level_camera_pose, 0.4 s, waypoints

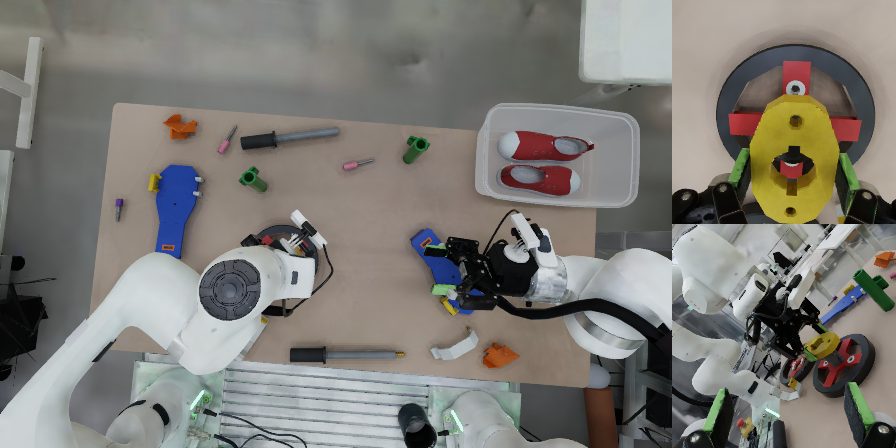R 166 609 -49, -100 0 8, 6 71 71, 84. L -126 729 -48, 0 100 0, 65 0 -76, 64. Camera 819, 0 100 5, 100 0 0
R541652238400500508506571571084 L469682238500600500565500424064

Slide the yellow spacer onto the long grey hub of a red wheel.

L469685238500600500565500424025
